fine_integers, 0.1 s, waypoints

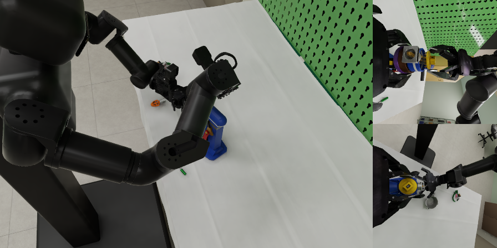R 472 66 238, -20 46 -87, 93 36 -2, 48. L 473 66 165, 56 -83 1, -83 -56 1, 72. Camera 242 -662 1050, 14 60 -79, 97 -23 0
47233,6559,23757,-15184,-21989,-3818,4758,47309,6566,16498,16277,-8592,16320,7196

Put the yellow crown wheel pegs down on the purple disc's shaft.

47250,6578,22930,-15175,-22015,-3836,3604,47327,6561,16526,16277,-8569,16326,6054
